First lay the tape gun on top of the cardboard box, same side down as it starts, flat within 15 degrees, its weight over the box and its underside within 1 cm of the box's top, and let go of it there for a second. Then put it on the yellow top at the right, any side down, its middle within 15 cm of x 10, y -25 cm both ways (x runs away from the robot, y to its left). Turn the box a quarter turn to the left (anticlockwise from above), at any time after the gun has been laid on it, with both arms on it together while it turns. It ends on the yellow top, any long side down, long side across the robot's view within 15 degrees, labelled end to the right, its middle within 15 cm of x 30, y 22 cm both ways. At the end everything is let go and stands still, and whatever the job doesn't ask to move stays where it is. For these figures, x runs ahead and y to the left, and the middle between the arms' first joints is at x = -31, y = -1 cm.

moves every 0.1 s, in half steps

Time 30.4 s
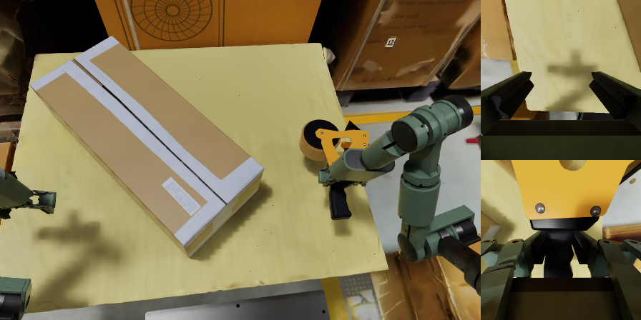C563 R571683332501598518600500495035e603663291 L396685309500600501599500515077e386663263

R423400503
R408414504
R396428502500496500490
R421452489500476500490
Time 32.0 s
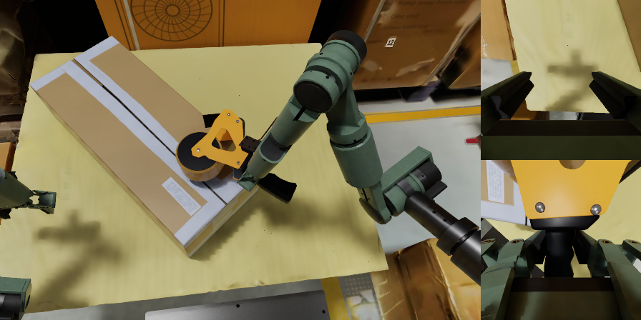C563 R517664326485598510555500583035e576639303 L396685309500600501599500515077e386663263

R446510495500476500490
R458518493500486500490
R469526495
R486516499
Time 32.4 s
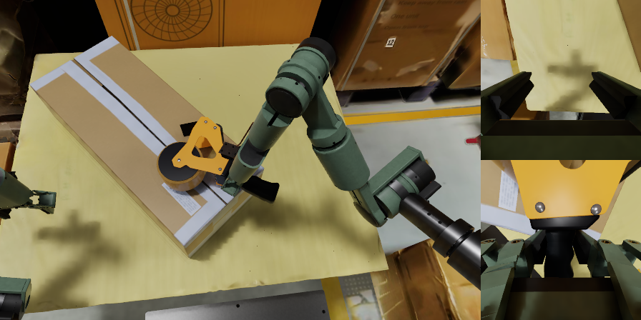C563 R509668325485598508547500588035e573639301 L396685309500600501599500515077e386663263

R497504500
hold
hold
R498510499499502502490
R498520499
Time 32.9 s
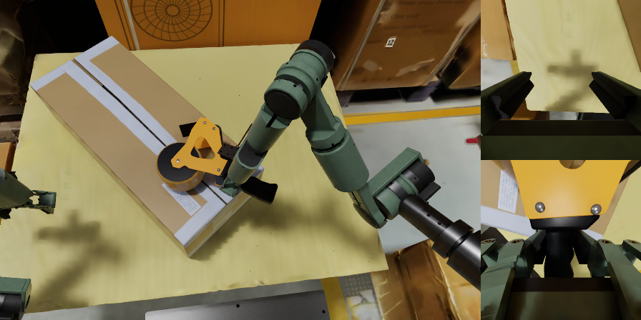C563 R509669325484598508548500588035e574639301 L396685309500600501599500515077e386663263

R500520500
R500518500
R500512500
R500508500
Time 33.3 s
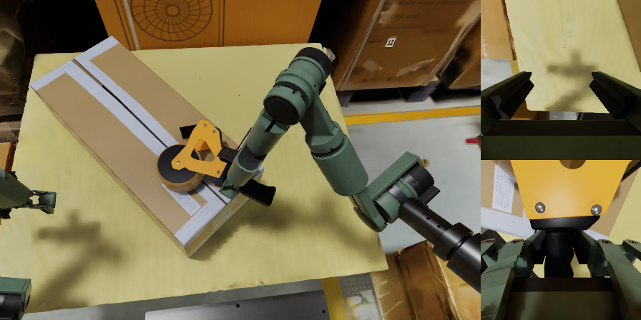C563 R508672325483598508548501588035e574641300 L396685309500600501599500515077e386663263

R500504500500500500540
R500502500500500500540
R500502500500500500538
R501502498500500500519
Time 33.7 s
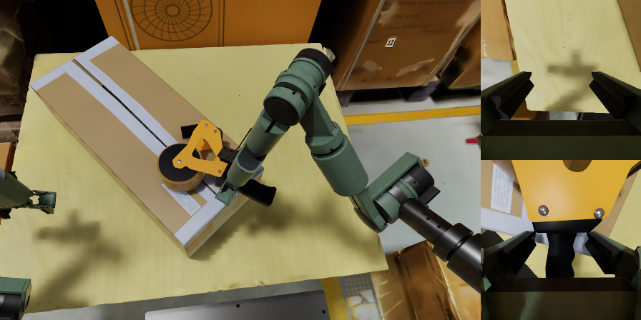C563 R508672325483598509548501588073e575642300 L396685309500600501599500515077e386663263

hold
hold
hold
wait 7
R500500500500500500460
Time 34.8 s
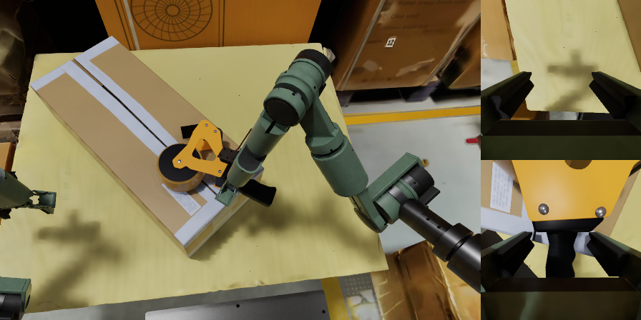C563 R508673325483598508548501588075e575642299 L396685309500600501599500515077e386663263

R500500500500500500460
R500500500500500500460
R500500500500500500460
R500500500500500500466
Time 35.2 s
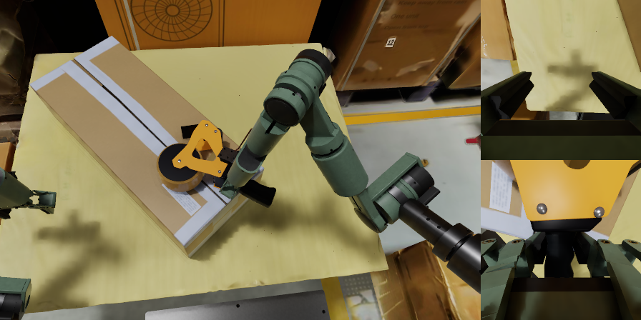C563 R508673325483598509549501587034e575642300 L396685309500600501599500515077e386663263

R500500500500500500466
R500500500500500500466
R500486500
R500472500
R499456502
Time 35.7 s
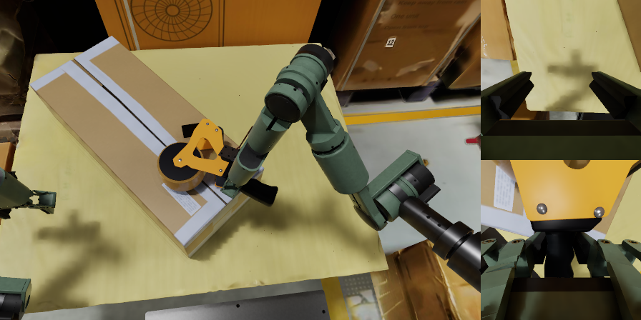C563 R509671325484598508548500588034e574640300 L396685309500600501599500515077e386663263

R499446502
R499468502
R499492502
hold
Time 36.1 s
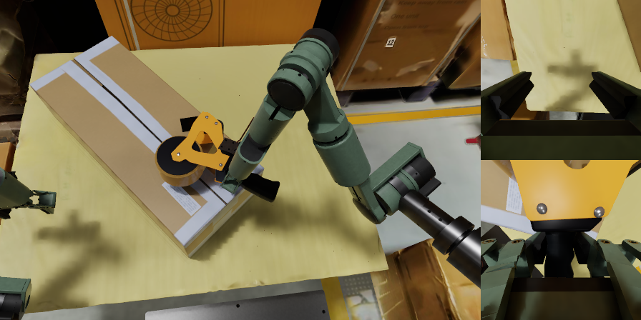C563 R509664325484598508548500588034e573637302 L396685309500600501599500515077e386663263

hold
R523498500500502500490
R544498498500504500490
R574502498500508500490
R594502498500508500490
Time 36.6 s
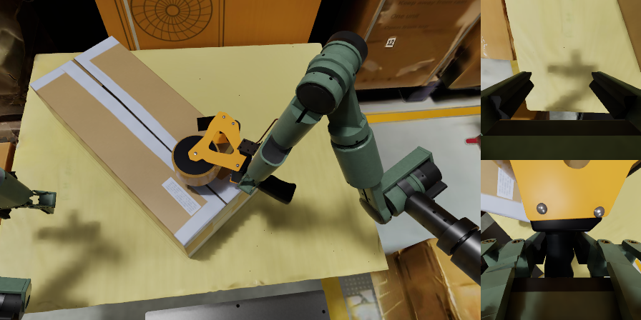C563 R520663324484598509551500586034e579640303 L396685309500600501599500515077e386663263

R608502498498510499490
R617502497498512499490
R620502497500512500490
R618502498501510498490
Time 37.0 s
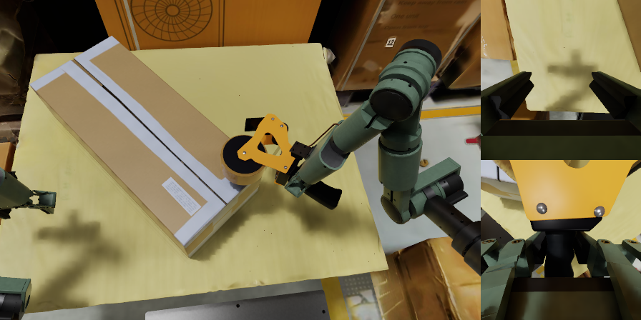C563 R546663323485598510558501581034e593647305 L396685309500600501599500515077e386663263

R603502519501510498490
R590502540500510500490
R594516535500506500490e602510516
R600532522e619520504
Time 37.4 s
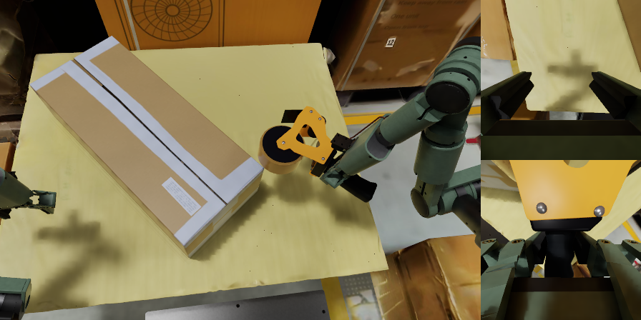C563 R566666330486598511562500578034e611651307 L396685309500600501599500515077e386663263

R593570479
R580602440
R543618455
R511620488e581554425
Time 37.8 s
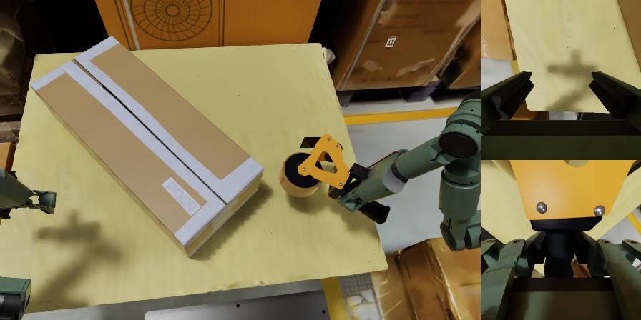C563 R578687323486598511562500578034e630664293 L396685309500600501599500515077e386663263

R502606497e565536439
R504592498
R503568500
R504548498
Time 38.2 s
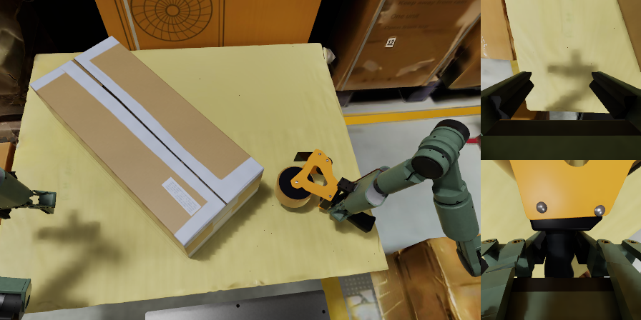C563 R578705322486598511563500578034e640670283 L396685309500600501599500515077e386663263

R501524498
R501506498
hold
hold
R499508502
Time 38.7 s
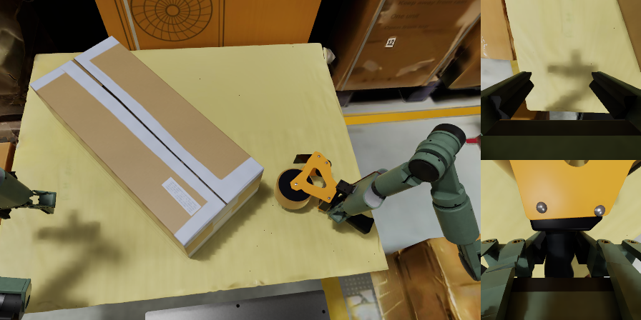C563 R579707322486598511563500578034e641671281 L396685309500600501599500515077e386663263

R500516503
R500516500
R500514500
R500510500
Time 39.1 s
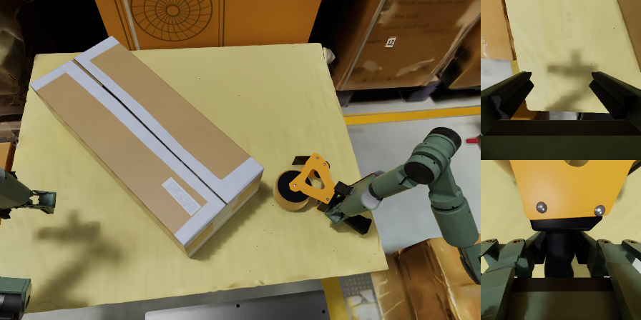C563 R579710323486598511563500578034e642672280 L396685309500600501599500515077e386663263

R500506500
R500502500500500500531
R500500500502500501531
R502500501500500500528
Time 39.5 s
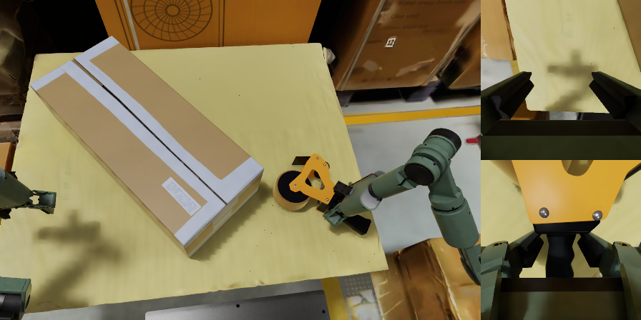C563 R578710323485598512563500578057e642672279 L396685309500600501599500515077e386663263

R500502500500500500511
hold
hold
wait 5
R502476501 L511500498500504500460
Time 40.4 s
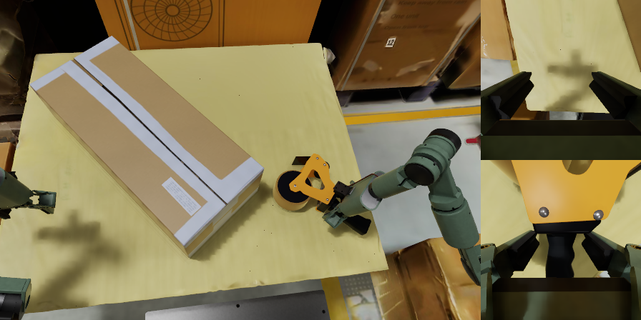C563 R578709323485598512562500578063e641671280 L396685309500600501599500515073e386663263

R502454501 L522500494498510499460
R498426503 L537500490500514497460
R495406504 L547498487500518497460e496498499
R467412528502496501460 L552498487500522497471e489494502
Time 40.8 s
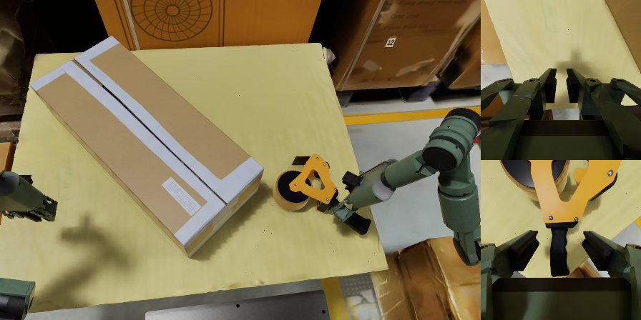C563 R579696323486598512563500578063e637667288 L403685307502600501600498505015e388663264

R440426550504492501460 L554498485500524497486
R421458566514476501460 L558500486498524496500
R409484575522460501467 L558500486499524494500
R408494574522458501486 L558498486499522494500e494490508
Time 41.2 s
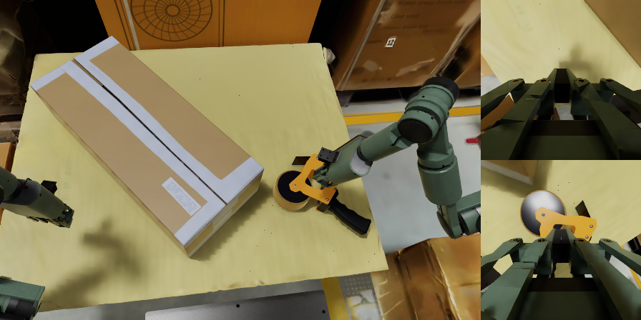C563 R563686336482597518547493588000e626659301 L415685304505600500599495488000e392663265

R409494575522458501500 L559498484500522497500e484484511
R409496575523458500500 L555498483500524497500
R408496574523458500500 L558498486498524496500
R408496574522458501500 L558498486500524497500e502488517
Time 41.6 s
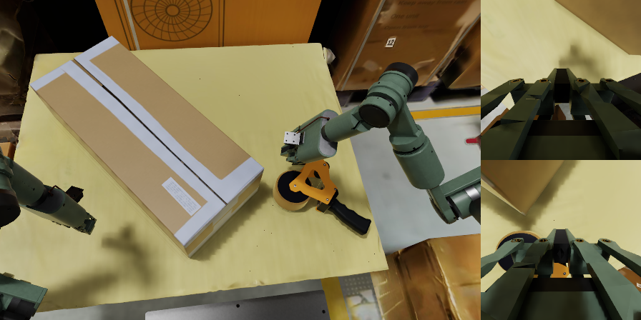C563 R543685352475593527516476596000e620653307 L428684301507600498595492471000e393662267

R407494575523460502500 L558498486500524497500e494484518
R408494574522458501500 L554498485498522496500
R409496572522458501500e453482510 L558498486499522494500
R408494574522460501500e448486503 L558498486501524496500e511488518
